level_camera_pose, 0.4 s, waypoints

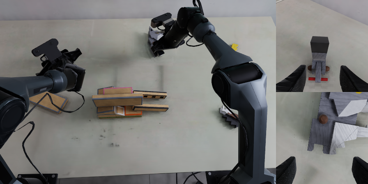R 120 649 511, -22 96 20, 84 8 54, 72. L -290 608 429, -54 52 66, 77 -2 64, 47. Camera 717, 2 90 44, 100 -2 0
R530662378478596520584508554072 L427652357446552566577498564047

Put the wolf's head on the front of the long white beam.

R530662378478596520584508554074 L420662364445549568578500563046
